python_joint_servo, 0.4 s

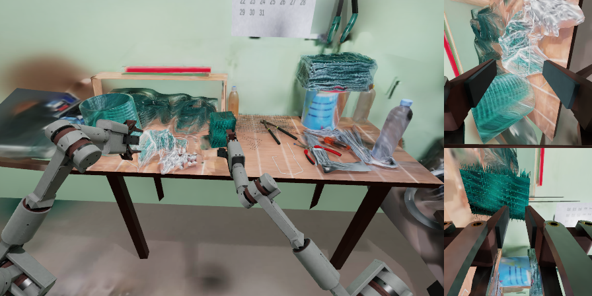R joints 139 -95 -128 -82 -29 50 -45, 790 -28 126, 99 11 0, 0 0 100, 22. L joints -127 -77 128 -124 -3 100 55, 715 283 150, 81 -8 -58, -57 10 -81, 61. Torso joints 296. Base. Camera 105 2 534, 83 0 -56, 0 -100 0
right.servo_j([2.420, -1.663, -2.226, -1.434, -0.504, 0.875, -0.779])
right.gripper.move(0.022)
left.servo_j([-2.224, -1.348, 2.236, -2.170, -0.051, 1.748, 0.962])
left.gripper.move(0.061)
torso.move(0.296)
base.move(0.000, 0.000, 0.000)

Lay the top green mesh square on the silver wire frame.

right.servo_j([2.443, -1.664, -2.223, -1.412, -0.485, 0.870, -0.781])
left.gripper.move(0.062)
